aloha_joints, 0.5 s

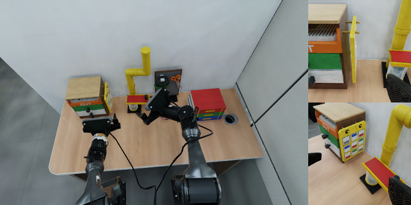R joints -6 69 -49 66 51 -88, 305 -11 253, 55 69 -47, 78 -63 0, 99. L joints 15 61 -16 37 -22 -31, 307 193 176, 94 3 -35, 4 -100 1, 98. Camera -118 -34 916, 55 -2 -83, -7 -100 -2
[0.259, 1.058, -0.286, 0.651, -0.381, -0.536, 0.99, -0.107, 1.213, -0.846, 1.153, 0.892, -1.528, 1.00]

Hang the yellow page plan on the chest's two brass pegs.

done
